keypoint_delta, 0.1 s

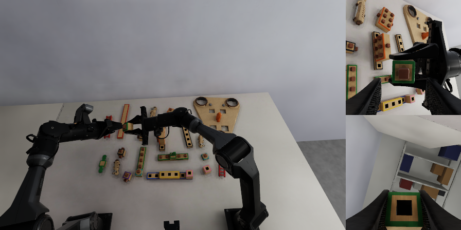R -203 619 418, -97 22 -3, 9 29 -95, 31. L -240 572 389, 62 59 51, 74 -67 -12, 50. Camera 887, -2 79 62, 100 3 0

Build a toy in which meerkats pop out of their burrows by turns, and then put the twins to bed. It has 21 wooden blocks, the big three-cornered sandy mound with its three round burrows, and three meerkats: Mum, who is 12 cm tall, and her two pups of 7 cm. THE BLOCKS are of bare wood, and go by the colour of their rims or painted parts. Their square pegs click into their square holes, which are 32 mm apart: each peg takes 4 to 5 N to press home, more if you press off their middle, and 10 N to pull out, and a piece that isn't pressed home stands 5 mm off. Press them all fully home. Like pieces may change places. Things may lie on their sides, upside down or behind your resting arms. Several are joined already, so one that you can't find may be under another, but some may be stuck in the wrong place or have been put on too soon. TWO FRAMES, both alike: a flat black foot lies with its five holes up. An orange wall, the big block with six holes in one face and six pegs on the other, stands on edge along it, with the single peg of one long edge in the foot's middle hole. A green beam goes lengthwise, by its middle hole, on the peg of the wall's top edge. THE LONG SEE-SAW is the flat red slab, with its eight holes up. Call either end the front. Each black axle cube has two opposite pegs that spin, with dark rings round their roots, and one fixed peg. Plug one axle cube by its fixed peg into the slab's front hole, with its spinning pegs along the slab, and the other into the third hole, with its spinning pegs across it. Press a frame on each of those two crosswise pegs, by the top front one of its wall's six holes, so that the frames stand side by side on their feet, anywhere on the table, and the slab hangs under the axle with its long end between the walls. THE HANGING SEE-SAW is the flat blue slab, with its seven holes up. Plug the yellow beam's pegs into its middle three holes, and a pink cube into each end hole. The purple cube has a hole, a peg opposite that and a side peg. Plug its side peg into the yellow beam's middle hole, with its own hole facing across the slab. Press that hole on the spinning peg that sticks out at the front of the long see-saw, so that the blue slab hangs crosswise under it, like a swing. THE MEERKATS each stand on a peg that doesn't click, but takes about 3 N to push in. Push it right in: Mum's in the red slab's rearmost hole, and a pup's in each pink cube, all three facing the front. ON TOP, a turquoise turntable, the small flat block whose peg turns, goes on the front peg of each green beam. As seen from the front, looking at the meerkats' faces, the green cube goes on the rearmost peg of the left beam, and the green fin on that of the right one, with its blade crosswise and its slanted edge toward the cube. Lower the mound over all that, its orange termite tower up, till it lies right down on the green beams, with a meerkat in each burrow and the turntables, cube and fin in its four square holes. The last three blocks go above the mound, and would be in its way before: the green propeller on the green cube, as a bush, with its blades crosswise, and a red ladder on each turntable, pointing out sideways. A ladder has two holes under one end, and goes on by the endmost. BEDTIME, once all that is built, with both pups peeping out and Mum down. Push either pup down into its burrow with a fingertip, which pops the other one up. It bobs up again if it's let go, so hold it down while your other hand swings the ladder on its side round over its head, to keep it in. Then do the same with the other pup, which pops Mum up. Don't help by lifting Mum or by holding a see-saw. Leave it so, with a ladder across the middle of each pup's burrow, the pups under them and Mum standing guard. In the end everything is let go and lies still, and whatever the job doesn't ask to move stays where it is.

R500500500503509471497491529 L503495502495503502501496503
